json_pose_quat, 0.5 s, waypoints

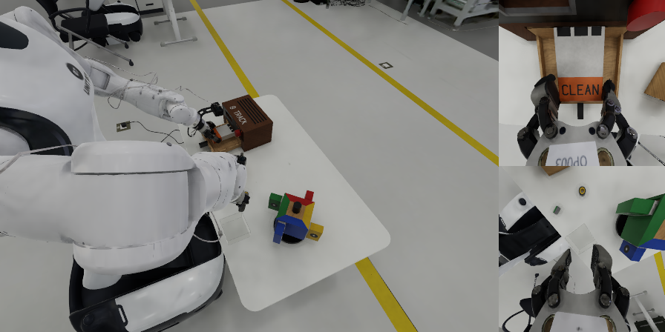R 390 -182 187, 18 25 -95, 82 -57 0, 38. L 452 268 56, 56 5 -83, 9 -100 1, 79. Camera 281 -559 865, 24 57 -78, 92 -39 0
{"right": {"position": [0.390, -0.182, 0.187], "rotation": [0.071, -0.875, -0.457, -0.140], "gripper": 0.038}, "left": {"position": [0.452, 0.268, 0.056], "rotation": [0.010, -0.955, -0.045, -0.294], "gripper": 0.079}}

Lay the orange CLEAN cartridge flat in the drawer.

{"left": {"position": [0.453, 0.269, 0.039], "rotation": [0.009, -0.959, -0.043, -0.278], "gripper": 0.063}}
